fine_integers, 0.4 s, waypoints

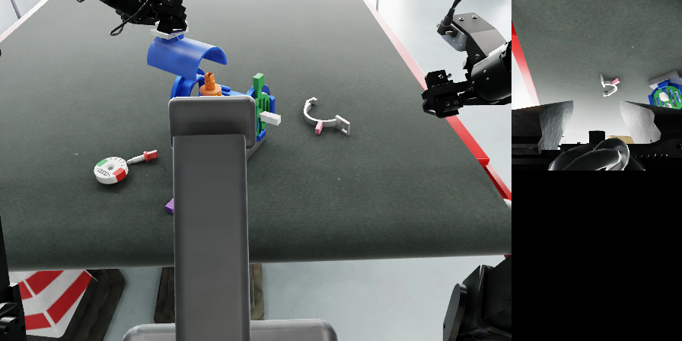R 315 -308 203, 62 16 -77, -26 96 -1, 60. L 542 110 245, 61 -46 -64, 60 80 0, 44. Camera -163 -18 507, 75 -2 -66, -3 -100 -1
31503,-30765,20305,-3287,24231,1093,5950,54168,11010,24509,7206,21746,-3395,4388

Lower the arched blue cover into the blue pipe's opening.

31506,-30781,20332,-3271,24245,1101,6030,52972,5550,22589,5997,21536,-2942,0
